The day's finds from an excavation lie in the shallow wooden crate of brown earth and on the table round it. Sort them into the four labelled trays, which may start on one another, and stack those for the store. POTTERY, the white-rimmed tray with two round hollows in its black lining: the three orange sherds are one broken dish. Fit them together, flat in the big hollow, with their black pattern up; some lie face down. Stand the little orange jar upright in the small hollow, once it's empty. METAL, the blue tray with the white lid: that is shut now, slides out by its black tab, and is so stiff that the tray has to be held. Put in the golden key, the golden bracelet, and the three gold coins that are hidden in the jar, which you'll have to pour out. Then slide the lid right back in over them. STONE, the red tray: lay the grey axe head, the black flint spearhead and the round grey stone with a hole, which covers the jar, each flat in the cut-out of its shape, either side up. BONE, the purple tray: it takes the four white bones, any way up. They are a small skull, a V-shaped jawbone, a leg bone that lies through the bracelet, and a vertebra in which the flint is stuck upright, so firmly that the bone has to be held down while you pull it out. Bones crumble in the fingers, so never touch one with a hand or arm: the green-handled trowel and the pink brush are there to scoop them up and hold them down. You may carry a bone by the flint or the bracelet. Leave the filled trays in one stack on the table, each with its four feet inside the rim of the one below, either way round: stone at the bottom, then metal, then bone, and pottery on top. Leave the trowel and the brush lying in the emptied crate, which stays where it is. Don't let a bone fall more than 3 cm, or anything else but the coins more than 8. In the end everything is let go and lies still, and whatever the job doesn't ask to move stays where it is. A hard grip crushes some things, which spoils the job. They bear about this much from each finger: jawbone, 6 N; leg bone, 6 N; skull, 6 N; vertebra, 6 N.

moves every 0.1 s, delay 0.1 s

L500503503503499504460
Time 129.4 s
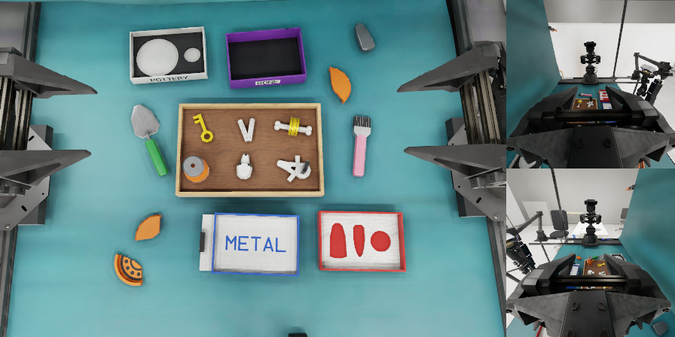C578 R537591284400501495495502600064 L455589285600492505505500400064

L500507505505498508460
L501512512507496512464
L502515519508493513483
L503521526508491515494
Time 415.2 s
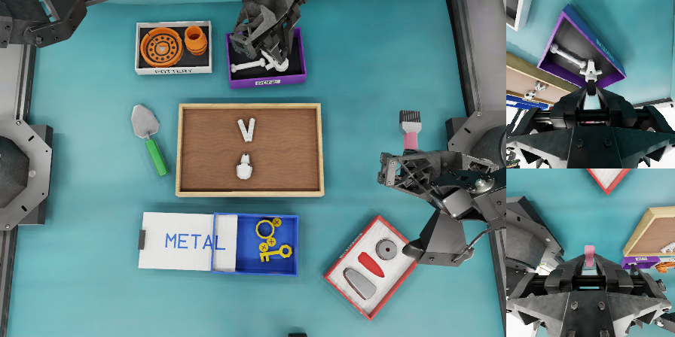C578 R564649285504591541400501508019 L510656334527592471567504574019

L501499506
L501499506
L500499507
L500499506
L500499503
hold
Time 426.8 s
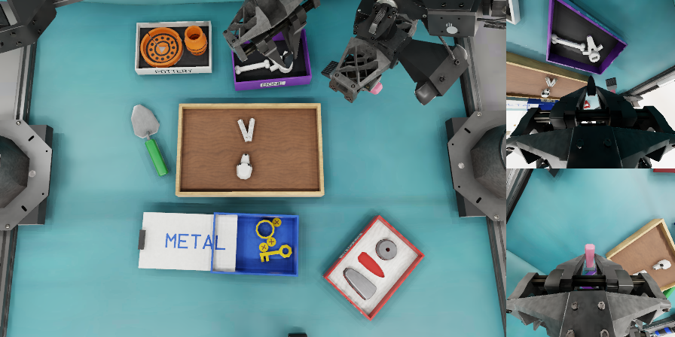C578 R549649316516598493432506427019 L511645326531591474584486552019

R527498492501502503490 L500501483504513495490
R518499495501502502490 L499502480504514494490
R513500496 L499502477505517493490
R506499498 L499500475507518492490
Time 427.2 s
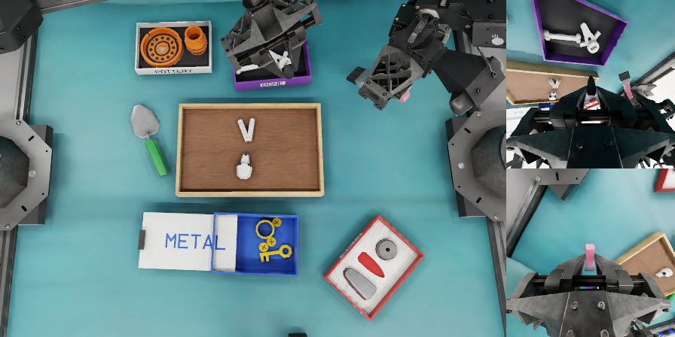C578 R559649313515599493430506429019 L510645321534590474591476535019

R500498500 L500501472507519492490
R498498501 L500501472507519492490
R496497502501500503490 L499501473507519492490
R497497501 L499501474507519492490
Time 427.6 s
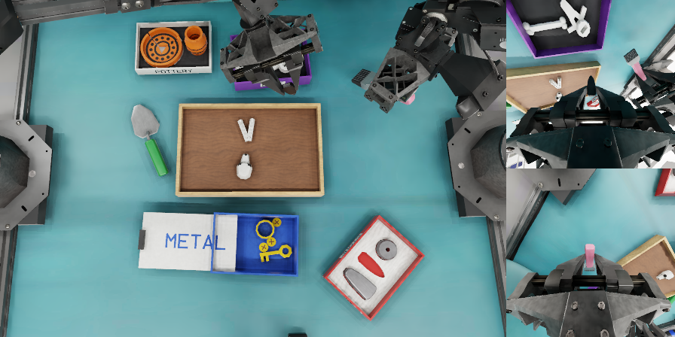C578 R561650313515599493429506429019 L511644313538589474593464510019

R496497502 L499501474507519492490
R497498501 L499502473507519492490
R498499500 L499502473507519492490
R498499501 L501501474507519492490
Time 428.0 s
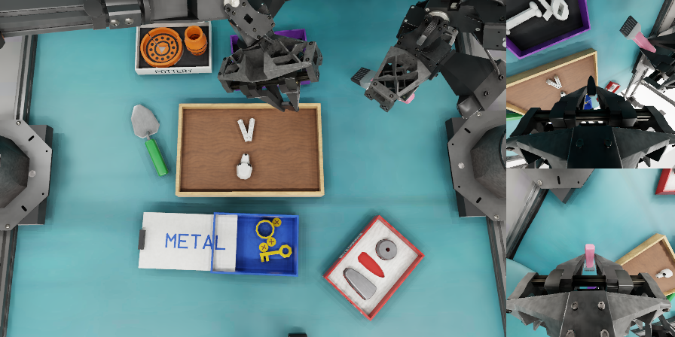C578 R560649313514599493429505429019 L511643305541587473587454484019

R498499500 L502500474507519491490
L506499475507519491490
L509496475508518491490
L511496475508518491490
